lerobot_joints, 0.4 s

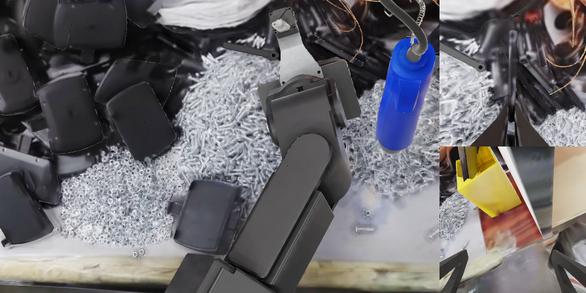R joints -8 -7 -10 -114 -8 -17 70, 441 -238 65, 77 0 -63, -33 -86 -39, 99. L joints 62 9 -40 29 46 40 -48, 690 26 39, 52 -2 -85, 24 -96 17, 7. Camera 306 11 1139, 27 11 -96, 3 -99 -10
{"right_j1.pos": -7.6, "right_j2.pos": -7.2, "right_j3.pos": -9.6, "right_j4.pos": -114.3, "right_j5.pos": -7.6, "right_j6.pos": -16.8, "right_j7.pos": 69.9, "right_grip.pos": 99, "left_j1.pos": 62.2, "left_j2.pos": 9.4, "left_j3.pos": -40.3, "left_j4.pos": 29.5, "left_j5.pos": 45.9, "left_j6.pos": 40.2, "left_j7.pos": -48.4, "left_grip.pos": 7}

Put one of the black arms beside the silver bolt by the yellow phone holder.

{"right_j1.pos": -7.3, "right_j2.pos": -7.2, "right_j3.pos": -9.7, "right_j4.pos": -114.3, "right_j5.pos": -7.9, "right_j6.pos": -16.7, "right_j7.pos": 69.6, "right_grip.pos": 99, "left_j1.pos": 62.9, "left_j2.pos": 7.0, "left_j3.pos": -43.6, "left_j4.pos": 33.8, "left_j5.pos": 48.1, "left_j6.pos": 42.9, "left_j7.pos": -50.5, "left_grip.pos": 0}
